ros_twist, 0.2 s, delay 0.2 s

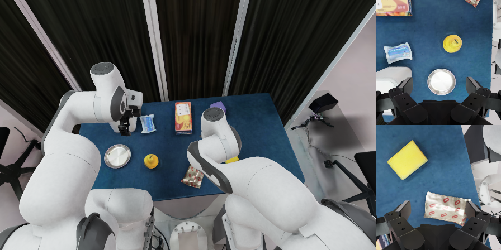R 241 -116 177, -3 -8 -100, -98 21 1, 85. L 333 243 312, 1 -1 -100, -100 0 -1, 85. Camera -159 3 1097, 53 -1 -85, -2 -100 0

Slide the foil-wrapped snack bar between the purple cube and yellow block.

right_twist: {linear: {x: -0.049, y: 0.075, z: -0.112}, angular: {x: -0.04, y: 0.00, z: -0.19}}
right_gripper: {position: 0.085}
left_twist: {linear: {x: 0.000, y: 0.000, z: 0.000}, angular: {x: 0.00, y: 0.00, z: 0.00}}
left_gripper: {position: 0.085}
